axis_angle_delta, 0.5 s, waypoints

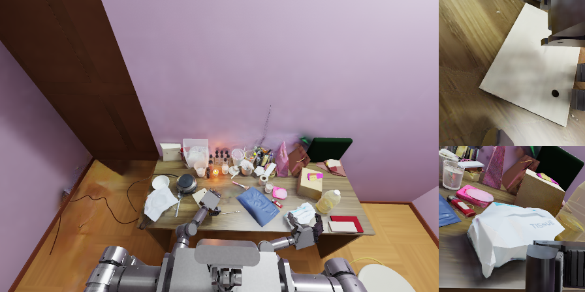R 360 -427 144, 92 1 -38, 11 95 29, 124, tips -60 -28 152, -103 -169 146, -78 -190 142, -6 -90 64. L 468 97 27, -12 19 -97, 99 3 -11, 81, tips -59 70 138, -76 159 130, -56 189 129, -11 105 33. Camera -74 9 1208, 68 3 -74, 5 -100 -1

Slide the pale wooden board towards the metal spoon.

right position: 0.0 0.0 0.0; rotation: 0.24 -0.36 -0.90 0.1; thumb: 0.0 0.0 0.0; index: 0.0 0.0 0.0; middle: 0.0 0.0 0.0; ring: 0.0 0.0 0.0
left position: -2.0 1.7 -0.2; rotation: 0.03 -0.03 1.00 1.3; gripper: 8.0; thumb: 0.1 0.0 0.0; index: 0.0 -0.1 0.0; middle: -0.1 0.1 0.0; ring: 0.0 0.0 0.0
